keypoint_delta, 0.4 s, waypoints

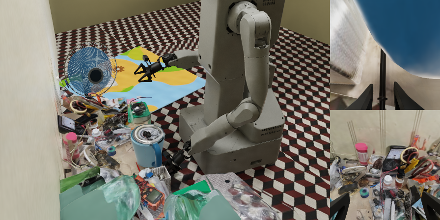R -161 1035 1866, -88 36 -31, -33 -2 94, 89. L -3 1458 1483, -71 57 -42, -43 14 89, 25. Camera 1471, 0 56 83, 100 0 0

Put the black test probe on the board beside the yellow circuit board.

R499498500499500504502500495 L499500502505498488494502512
